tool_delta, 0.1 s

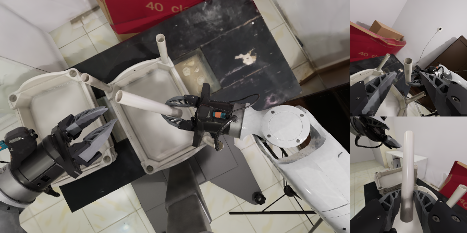R -17 456 35, -91 37 17, 18 1 98, 26. L -137 355 14, 72 25 64, 62 -63 -46, 54. Camera 767, 0 100 4, 100 0 0

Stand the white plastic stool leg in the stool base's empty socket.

R501501500500500500474 L500500502500500500499
